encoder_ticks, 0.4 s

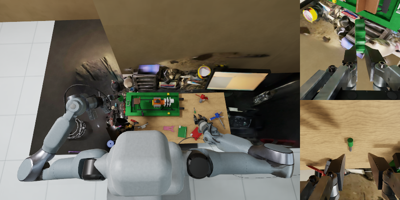R joints -139 2 41 117 -100 -11 -24, 306 -386 211, 62 6 -78, -8 100 1, 35. L joints 75 -19 -40 -126 32 -41 44, 395 182 459, 40 -58 -71, -5 76 -65, 12. Camera 60 -28 1460, 29 0 -96, -3 -100 -1
465,2068,2515,3376,905,1920,1769,35,2903,1828,1590,609,2414,1580,2552,12

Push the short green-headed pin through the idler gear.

421,2007,2514,3358,936,1855,1754,35,2903,1828,1590,609,2414,1580,2552,0
